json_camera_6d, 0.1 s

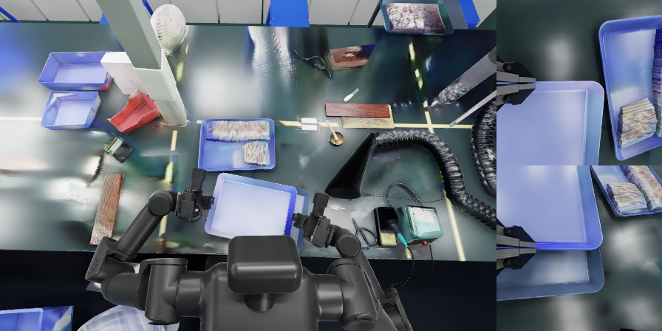R 194 211 1121, -27 -7 96, 91 31 28, 2. L -158 143 1143, 27 4 96, 95 13 -27, 3. Camera 1211, 0 -35 -94
{"right": {"position": [0.194, 0.211, 1.121], "rotation": [0.318, -0.948, 0.016, 0.909, 0.309, 0.280], "gripper": 0.002}, "left": {"position": [-0.158, 0.143, 1.143], "rotation": [0.139, -0.990, 0.007, 0.952, 0.132, -0.275], "gripper": 0.003}}

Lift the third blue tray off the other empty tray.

{"right": {"position": [0.178, 0.210, 1.121], "rotation": [0.317, -0.948, 0.015, 0.908, 0.308, 0.284], "gripper": 0.000}, "left": {"position": [-0.175, 0.144, 1.144], "rotation": [0.135, -0.991, 0.011, 0.956, 0.128, -0.265], "gripper": 0.000}}
